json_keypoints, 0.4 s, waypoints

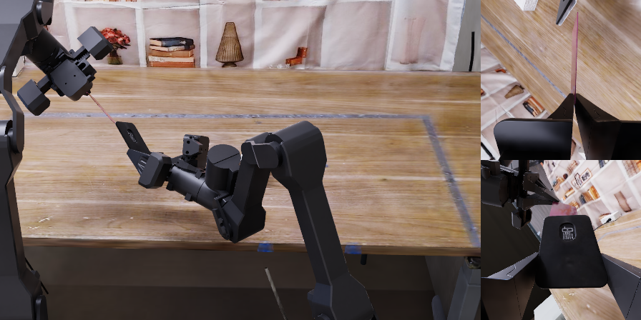R 352 106 165, 49 85 18, 76 -32 -57, 60. L 439 218 255, 49 -30 -82, -43 73 -53, 0. Camera -656 -101 855, 82 2 -57, 2 -100 0
{"right": {"points": [292.8, 4.1, 143.5, 321.5, 119.1, 187.7, 382.4, 93.5, 141.8]}, "left": {"points": [380.3, 254.0, 353.8, 434.7, 225.4, 250.2, 443.4, 210.7, 260.8]}}

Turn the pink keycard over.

{"right": {"points": [294.0, 3.5, 143.8, 334.3, 111.9, 187.5, 370.9, 100.3, 142.1]}, "left": {"points": [389.9, 246.7, 360.3, 446.6, 217.9, 258.0, 453.4, 202.1, 268.2]}}
